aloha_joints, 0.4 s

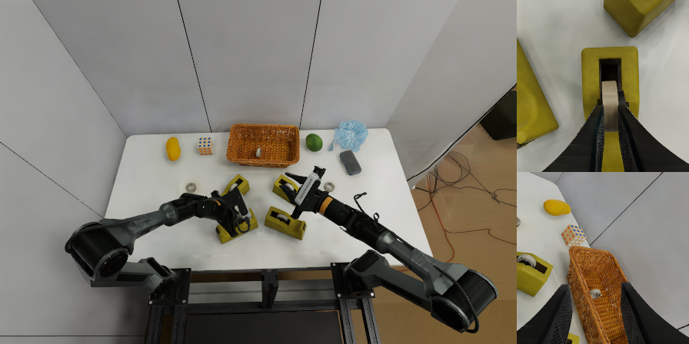R joints 35 54 -18 -33 -24 -14, 234 -88 273, 69 70 -20, 62 -42 66, 35. L joints -41 82 -34 -24 25 42, 196 76 117, 20 -41 -89, -91 -42 -1, 10. Camera -154 -1 974, 52 0 -86, -4 -100 -2
[-0.708, 1.424, -0.601, -0.425, 0.434, 0.741, 0.10, 0.604, 0.939, -0.320, -0.581, -0.411, -0.246, 0.35]

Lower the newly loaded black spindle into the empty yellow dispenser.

[-0.699, 1.457, -0.611, -0.446, 0.442, 0.771, 0.00, 0.604, 0.939, -0.320, -0.581, -0.411, -0.246, 0.34]
